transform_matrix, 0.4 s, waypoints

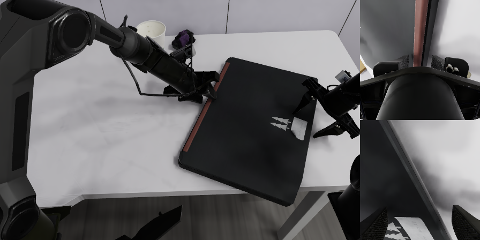R 223 -295 30, 13 41 -90, -76 -54 -35, 67. L 328 -60 32, 7 -63 -77, 31 75 -59, 38. Camera -184 36 593, 62 -3 -79, -8 -100 -2
right matrix: 0.637 -0.761 0.125 0.223 -0.732 -0.544 0.410 -0.295 -0.244 -0.353 -0.903 0.030; gripper: 0.067
left matrix: -0.947 0.311 0.074 0.328 0.197 0.748 -0.634 -0.060 -0.252 -0.586 -0.770 0.032; gripper: 0.038

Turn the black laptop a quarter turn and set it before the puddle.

right matrix: 0.637 -0.761 0.124 0.227 -0.731 -0.545 0.410 -0.288 -0.244 -0.352 -0.904 0.026; gripper: 0.073
left matrix: -0.946 0.318 0.067 0.326 0.206 0.746 -0.634 -0.064 -0.252 -0.586 -0.770 0.027; gripper: 0.037
